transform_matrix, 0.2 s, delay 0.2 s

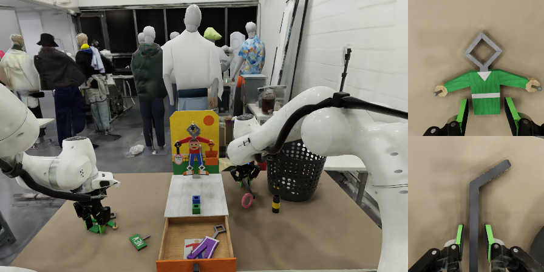R 690 -180 19, 23 -4 -97, 14 -99 8, 34. L 414 389 13, 1 0 -100, -36 -93 -1, 52. Camera -309 -14 611, 94 1 -34, 1 -100 -2
right matrix: 0.963 0.136 0.232 0.690 0.150 -0.988 -0.042 -0.180 0.223 0.075 -0.972 0.019; gripper: 0.034
left matrix: 0.933 -0.359 0.009 0.414 -0.359 -0.933 0.003 0.389 0.007 -0.006 -1.000 0.013; gripper: 0.052

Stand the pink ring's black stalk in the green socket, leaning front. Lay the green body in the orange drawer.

right matrix: 0.962 0.137 0.234 0.690 0.151 -0.987 -0.045 -0.180 0.225 0.079 -0.971 0.019; gripper: 0.000
left matrix: 0.934 -0.358 0.006 0.414 -0.358 -0.934 0.002 0.389 0.005 -0.004 -1.000 0.013; gripper: 0.011
